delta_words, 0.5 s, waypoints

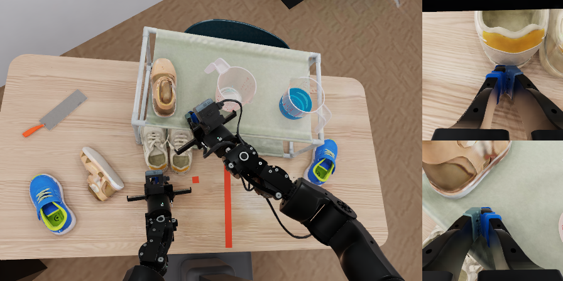R 60 662 245, -51 53 68, 80 -1 60, 0. L -12 843 125, -13 65 75, 99 2 15, 0. Camera 864, 16 95 27, 99 -17 0

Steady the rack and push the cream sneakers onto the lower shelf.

R right 2 down 10 near 5 tipnear 2 tipright 1 L left 15 up 20 away 45 cw 7 tipright 1
